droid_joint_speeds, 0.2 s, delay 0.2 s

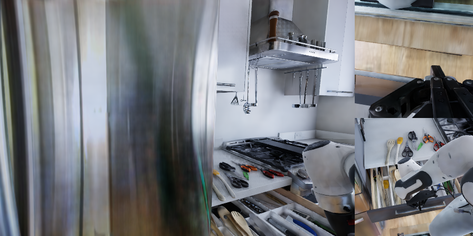R joints 34 -25 -3 -171 -4 127 27, 180 110 -15, -29 -21 -93, -15 97 -17, 0. Camera -43 724 427, 94 -33 -10, -33 -94 2

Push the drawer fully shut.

[0.00, 0.21, 0.01, -0.01, 0.01, 0.22, 0.00, 1.00]
